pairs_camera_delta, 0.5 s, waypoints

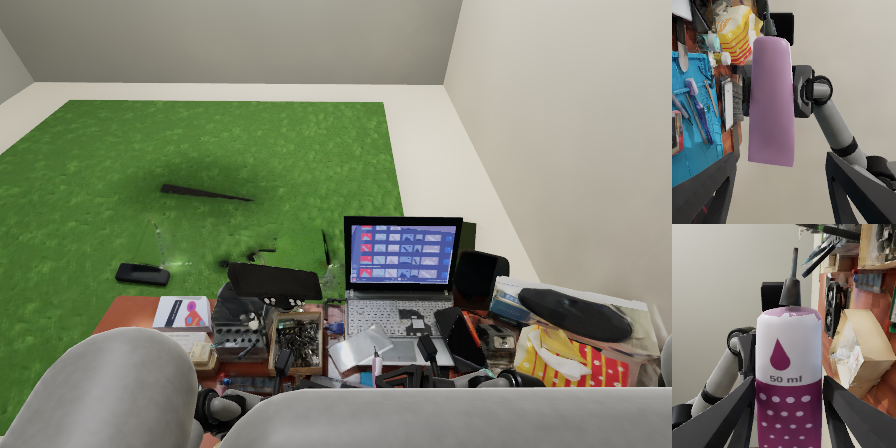R 87 312 644, -99 -9 14, 4 69 73, 42. L 0 328 615, 98 -12 12, 0 -70 -72, 57. Base. Camera 864, 0 -70 -72

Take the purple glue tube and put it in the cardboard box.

R: position x=-11 y=-5 z=-3 rotation rx=-0.3 ry=-2.8 rz=+3.9 grip=-12 | L: position x=+0 y=+0 z=+0 rotation rx=+0.1 ry=+0.0 rz=+0.1 grip=-1 | base forward=+0 left=+0 turn_left=+0.0
